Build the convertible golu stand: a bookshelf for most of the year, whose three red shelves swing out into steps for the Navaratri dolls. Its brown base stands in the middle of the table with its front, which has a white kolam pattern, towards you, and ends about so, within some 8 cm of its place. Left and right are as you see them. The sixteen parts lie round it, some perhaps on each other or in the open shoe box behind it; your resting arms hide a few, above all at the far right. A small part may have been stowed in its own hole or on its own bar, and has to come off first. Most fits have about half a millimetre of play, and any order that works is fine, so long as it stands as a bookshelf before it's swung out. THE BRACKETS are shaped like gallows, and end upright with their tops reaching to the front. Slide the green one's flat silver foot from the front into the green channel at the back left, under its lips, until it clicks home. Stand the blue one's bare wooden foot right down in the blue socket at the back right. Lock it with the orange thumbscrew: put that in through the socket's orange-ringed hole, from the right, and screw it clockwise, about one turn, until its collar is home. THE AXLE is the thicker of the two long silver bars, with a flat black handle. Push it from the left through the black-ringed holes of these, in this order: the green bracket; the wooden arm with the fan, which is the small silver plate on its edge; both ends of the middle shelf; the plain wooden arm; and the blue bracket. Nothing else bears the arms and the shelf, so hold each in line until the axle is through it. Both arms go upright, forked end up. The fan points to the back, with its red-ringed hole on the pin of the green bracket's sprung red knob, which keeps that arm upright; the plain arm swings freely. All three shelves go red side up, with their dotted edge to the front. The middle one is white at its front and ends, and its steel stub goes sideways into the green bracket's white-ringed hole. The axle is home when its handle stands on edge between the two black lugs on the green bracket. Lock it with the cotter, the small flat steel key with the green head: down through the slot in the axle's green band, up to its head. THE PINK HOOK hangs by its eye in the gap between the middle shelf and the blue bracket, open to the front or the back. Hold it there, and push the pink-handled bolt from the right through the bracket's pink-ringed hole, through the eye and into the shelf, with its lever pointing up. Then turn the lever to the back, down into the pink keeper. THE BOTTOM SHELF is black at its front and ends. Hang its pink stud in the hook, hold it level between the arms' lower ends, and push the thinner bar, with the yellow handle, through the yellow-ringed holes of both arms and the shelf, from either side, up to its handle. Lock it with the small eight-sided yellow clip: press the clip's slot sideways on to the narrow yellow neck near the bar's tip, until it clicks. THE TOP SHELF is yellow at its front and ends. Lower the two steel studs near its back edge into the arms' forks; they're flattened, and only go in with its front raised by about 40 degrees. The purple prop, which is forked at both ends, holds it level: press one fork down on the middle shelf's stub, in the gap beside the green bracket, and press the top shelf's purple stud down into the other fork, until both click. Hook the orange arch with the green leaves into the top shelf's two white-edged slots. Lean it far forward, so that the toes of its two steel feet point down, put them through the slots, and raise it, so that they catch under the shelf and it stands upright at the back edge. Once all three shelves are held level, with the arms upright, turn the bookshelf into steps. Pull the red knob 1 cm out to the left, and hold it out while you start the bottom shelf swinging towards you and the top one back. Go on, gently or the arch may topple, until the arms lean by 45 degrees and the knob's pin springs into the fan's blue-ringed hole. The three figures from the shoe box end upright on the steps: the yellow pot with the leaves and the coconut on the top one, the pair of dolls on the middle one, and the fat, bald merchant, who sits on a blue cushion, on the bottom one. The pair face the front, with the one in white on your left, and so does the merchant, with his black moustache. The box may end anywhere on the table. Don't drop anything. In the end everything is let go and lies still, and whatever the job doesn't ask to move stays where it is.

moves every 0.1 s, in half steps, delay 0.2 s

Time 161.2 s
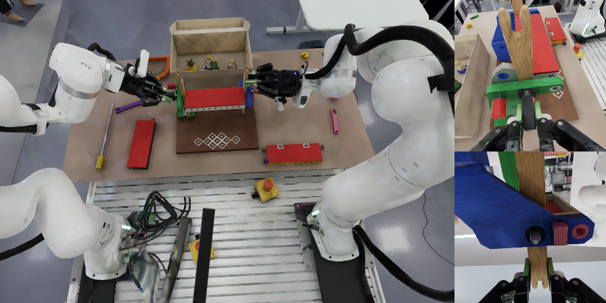C564 R513673400401486494506499400027e591592326 L450692395577563504506499400017e365596293

L517498501
L519498503
L514498502
L512498502
